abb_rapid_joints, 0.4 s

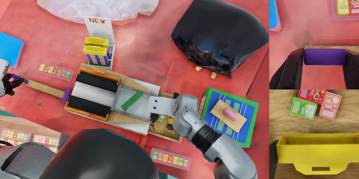R joints -74 -33 78 2 2 50 60, 259 -64 66, -1 6 -100, 97 23 0, 74. L joints 23 63 19 32 -51 14 -36, 128 456 67, 58 9 -81, 13 -99 -1, 34. Camera 115 -1 788, 22 11 -97, 46 -89 0
T_ROB_R: MoveAbsJ [-74.5,-33.2,77.8,1.9,2.0,50.2,60.1], vmax, fine, tool0;
T_ROB_R: g_MoveTo 73.6;
T_ROB_L: MoveAbsJ [23.2,63.4,19.0,32.2,-50.5,13.9,-36.4], vmax, fine, tool0;
T_ROB_L: g_MoveTo 34.0;

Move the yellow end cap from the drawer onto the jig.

T_ROB_R: MoveAbsJ [-87.7,-42.1,80.6,-10.5,0.5,32.8,71.9], vmax, fine, tool0;
T_ROB_R: g_MoveTo 63.4;
T_ROB_L: MoveAbsJ [21.1,62.4,16.6,35.1,-48.8,12.2,-37.4], vmax, fine, tool0;
T_ROB_L: g_MoveTo 23.9;
